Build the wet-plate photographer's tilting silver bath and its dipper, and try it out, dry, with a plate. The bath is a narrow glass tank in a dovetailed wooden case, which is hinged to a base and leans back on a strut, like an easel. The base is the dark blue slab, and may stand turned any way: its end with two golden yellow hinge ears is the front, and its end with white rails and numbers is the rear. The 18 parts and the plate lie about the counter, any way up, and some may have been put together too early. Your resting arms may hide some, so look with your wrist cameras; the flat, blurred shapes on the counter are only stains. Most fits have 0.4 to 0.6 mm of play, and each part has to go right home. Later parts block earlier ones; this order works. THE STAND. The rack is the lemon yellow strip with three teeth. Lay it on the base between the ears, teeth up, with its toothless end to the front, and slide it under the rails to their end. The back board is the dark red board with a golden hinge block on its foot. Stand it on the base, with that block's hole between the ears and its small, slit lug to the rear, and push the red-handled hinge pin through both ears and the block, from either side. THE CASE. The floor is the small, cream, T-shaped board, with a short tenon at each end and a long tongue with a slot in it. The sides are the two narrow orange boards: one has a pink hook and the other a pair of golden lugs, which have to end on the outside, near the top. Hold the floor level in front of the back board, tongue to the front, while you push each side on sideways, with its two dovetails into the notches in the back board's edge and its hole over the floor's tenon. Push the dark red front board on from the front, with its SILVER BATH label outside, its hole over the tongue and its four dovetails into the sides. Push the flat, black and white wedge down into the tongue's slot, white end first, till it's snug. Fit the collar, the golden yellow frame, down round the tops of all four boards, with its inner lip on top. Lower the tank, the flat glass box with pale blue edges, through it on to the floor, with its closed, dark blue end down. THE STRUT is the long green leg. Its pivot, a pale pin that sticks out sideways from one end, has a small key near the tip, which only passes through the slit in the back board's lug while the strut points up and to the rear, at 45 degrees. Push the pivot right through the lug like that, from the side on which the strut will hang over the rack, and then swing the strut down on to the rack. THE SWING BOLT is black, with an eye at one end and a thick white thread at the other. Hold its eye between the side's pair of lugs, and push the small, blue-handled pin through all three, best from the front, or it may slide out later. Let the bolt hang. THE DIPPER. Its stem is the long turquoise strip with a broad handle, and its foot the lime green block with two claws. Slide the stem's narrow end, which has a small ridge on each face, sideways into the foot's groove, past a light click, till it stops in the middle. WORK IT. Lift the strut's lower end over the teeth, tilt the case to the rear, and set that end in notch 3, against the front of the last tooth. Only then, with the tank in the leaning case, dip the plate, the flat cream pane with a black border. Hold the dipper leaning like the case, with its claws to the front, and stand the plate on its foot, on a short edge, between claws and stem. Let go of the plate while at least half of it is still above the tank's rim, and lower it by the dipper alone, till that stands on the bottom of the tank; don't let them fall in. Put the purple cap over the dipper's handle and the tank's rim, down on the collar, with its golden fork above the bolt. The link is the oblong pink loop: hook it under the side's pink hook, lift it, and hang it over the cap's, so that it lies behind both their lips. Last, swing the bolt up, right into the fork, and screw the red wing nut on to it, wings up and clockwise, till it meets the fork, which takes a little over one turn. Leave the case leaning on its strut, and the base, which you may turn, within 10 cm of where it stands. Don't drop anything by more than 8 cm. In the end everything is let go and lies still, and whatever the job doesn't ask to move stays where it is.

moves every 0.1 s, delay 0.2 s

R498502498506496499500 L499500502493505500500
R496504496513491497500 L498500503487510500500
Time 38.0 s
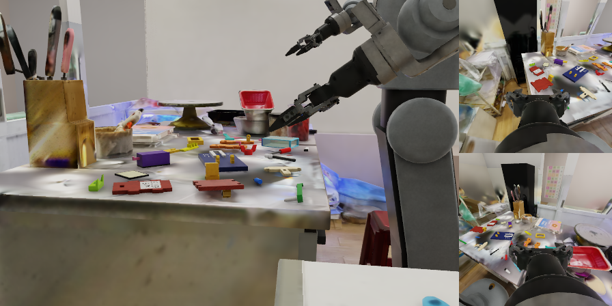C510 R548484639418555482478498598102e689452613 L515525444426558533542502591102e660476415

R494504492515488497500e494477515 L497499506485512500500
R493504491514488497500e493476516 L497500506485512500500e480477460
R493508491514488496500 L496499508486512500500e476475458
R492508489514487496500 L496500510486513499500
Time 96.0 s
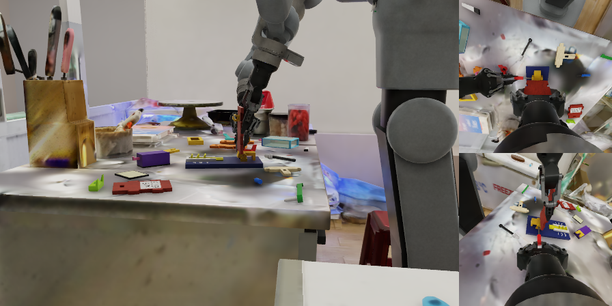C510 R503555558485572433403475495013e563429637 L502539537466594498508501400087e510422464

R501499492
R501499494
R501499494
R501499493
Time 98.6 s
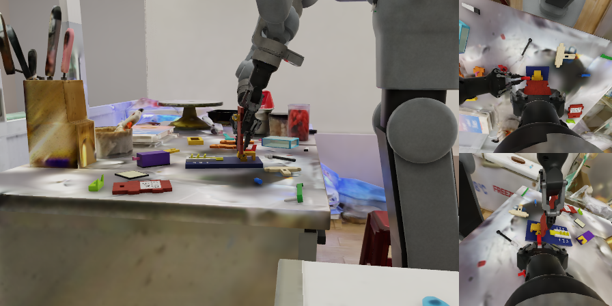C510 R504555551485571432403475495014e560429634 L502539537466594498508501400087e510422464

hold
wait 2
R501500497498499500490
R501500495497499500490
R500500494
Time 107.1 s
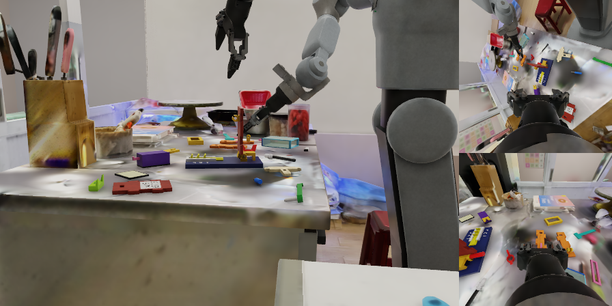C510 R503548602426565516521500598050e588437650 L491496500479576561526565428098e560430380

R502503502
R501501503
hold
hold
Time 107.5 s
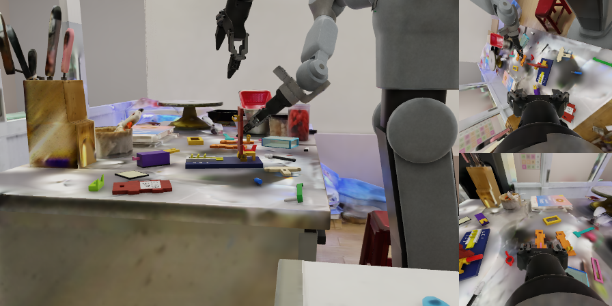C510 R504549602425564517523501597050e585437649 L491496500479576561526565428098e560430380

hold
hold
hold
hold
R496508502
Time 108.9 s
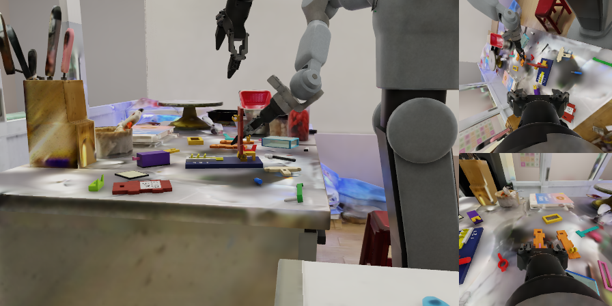C510 R499556605425564518524500597050e578439646 L491496500479576561526565428098e560430380

R497505499
R498504499e493498497
R498503499e493497496
R497503500
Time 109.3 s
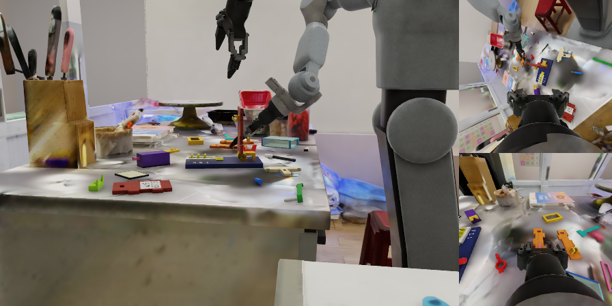C510 R498558605426564518524500597050e576440645 L491496500479576561526565428098e560430380

R497503501
R499502500499500499460
R500502499499500499460
R500500499500500500460
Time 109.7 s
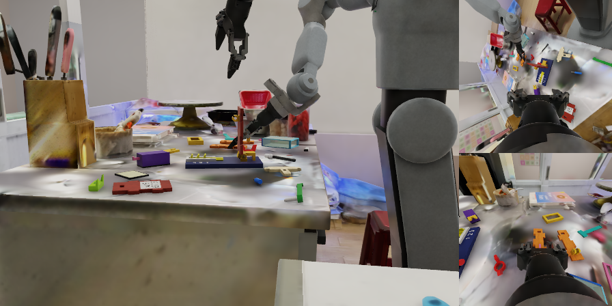C510 R497559605426565518524500597040e575439645 L491496500479576561526565428098e560430380

R500500500500500500464
R500500499500500500464
R500500499500500500464
hold
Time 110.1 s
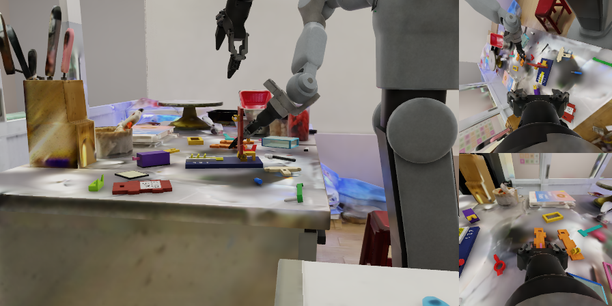C510 R497559605426565518524500597036e575439645 L491496500479576561526565428098e561431380

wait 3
R500493499 L500500500501505506500
R500485499 L499500500503510511500
R500472500 L502501499504510512500
R501466501 L502502499504510511500
R500477500 L503502501503506506500
R500478493499498500490 L501502499502504505500
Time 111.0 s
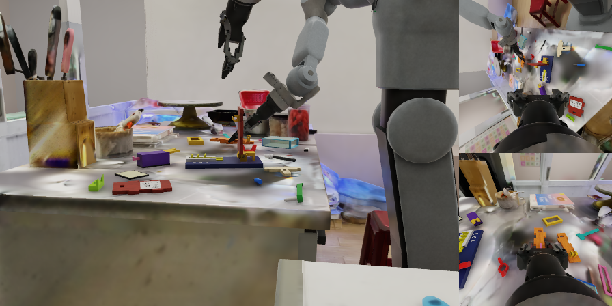C510 R497549605426565518524500597036e579434647 L491496501476568569502571430098e566433378

R502473487500496499490 L500501499502505508500
R499467483499495500490 L502502499502506508500
R500470479499495500490 L503502500503506509500
R500472476499496500490 L501501500503506509500
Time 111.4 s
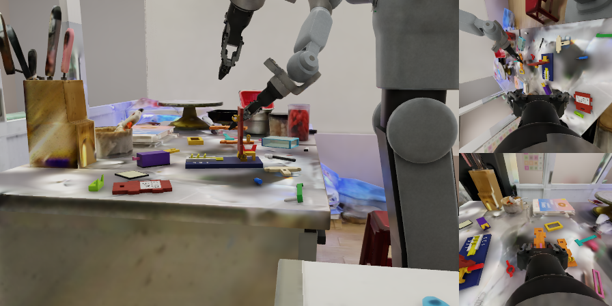C510 R497540600426566514519500598036e582428648 L491496501474564572490573432098e569434376

R501473474500496499490 L503502500502506508500
R500475471500495500490e500494499 L501501500502506509500
R499477468499494501490e497496498 L501502499502506509500
R500480468499495500490 L500502499502505509500
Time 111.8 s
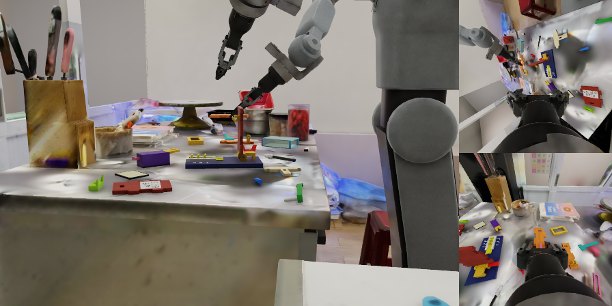C510 R497529589426566509512500599036e583423647 L491495501472556578471573437098e573436375

R501482467500495499490 L500502499503504509500
R500482464500495500490 L500502499503505509500
R500484466500495500490 L500502498502505509500
R500486464499495500490 L498501498502504510500
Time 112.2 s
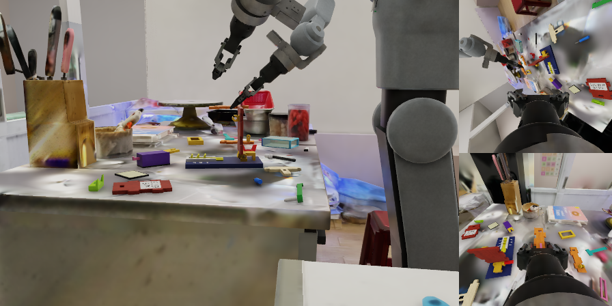C510 R497523578426567505507500600036e578422645 L491496502472550582458570442098e575436375

R500488464500495500490e479501488 L499501499502504510500
R501490464500495500490e478503487 L500501499502504509500
R503493463499496500490 L500501498501501505500
R502494462499496500490 L499502498
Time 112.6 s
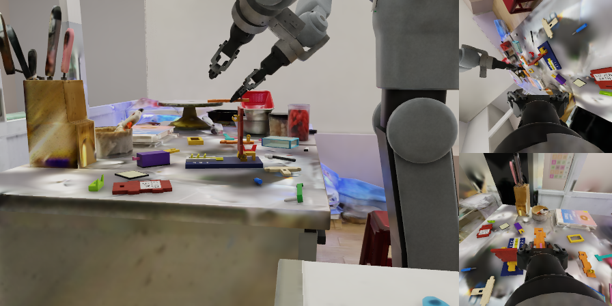C510 R497518564426567500500500600036e569421640 L491495502471543585444565448098e576437374

R502495462500495500490
R501496463500495500490
R500497463500495500490
R499498465500496500490
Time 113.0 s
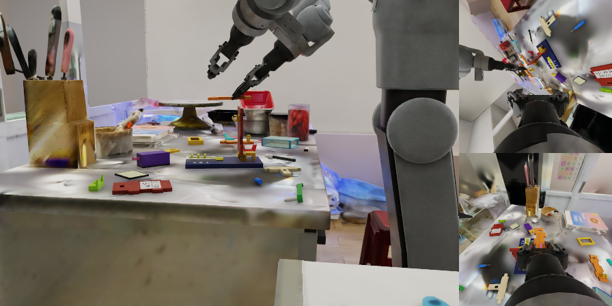C510 R498516547426567495493500600036e558421631 L490495501469543585444564448098e577437374

R500500465499496500490
R500501464499496500490
R499501465500496500490
R499502464500496500490
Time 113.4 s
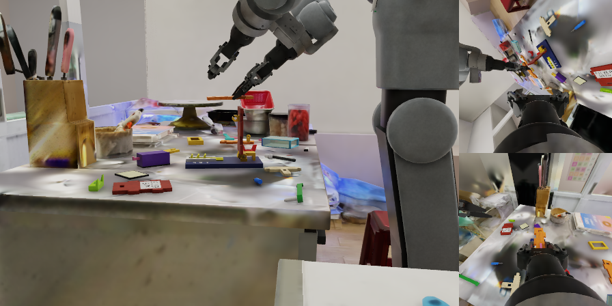C510 R498516535426567491488501599036e549423622 L490496501469543585444564448098e577437374

R499505464500496500490
R499506465500496500490
R498507466500496500490
R498508465500496500490
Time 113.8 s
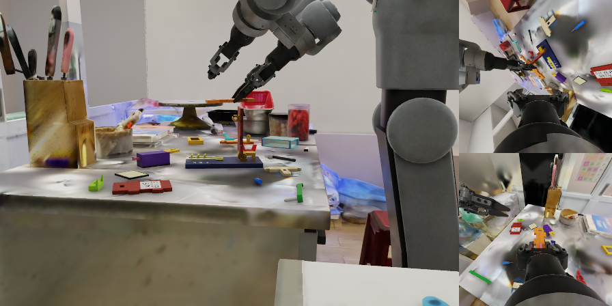C510 R497517520427567486482500598036e541425611 L490496501469543585444564448098e577437374

R498509467500496500490
R498512467500495500490
R497514467500495500490
R497514468500495500490
